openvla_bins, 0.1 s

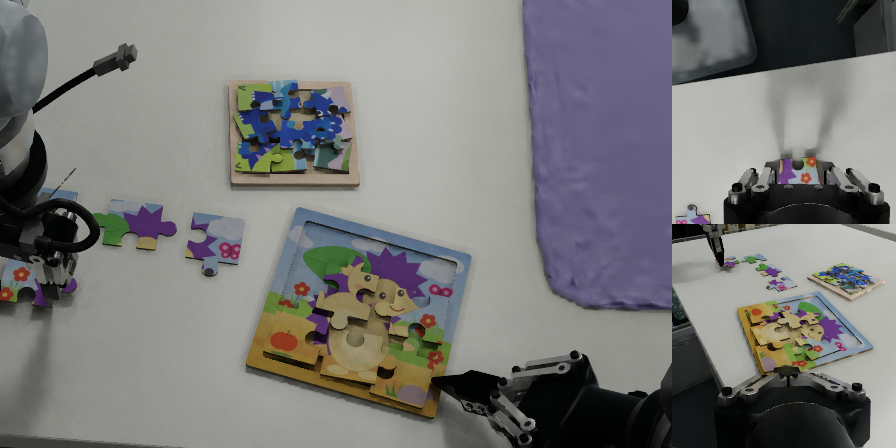R 79 121 926, -74 -12 66, 55 -68 49, 0. L -235 52 919, -11 49 87, -98 -21 0, 40. Camera 851, 11 -52 -85

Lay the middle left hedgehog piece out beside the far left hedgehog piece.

128 128 128 128 128 128 0 128 129 129 128 128 127 99
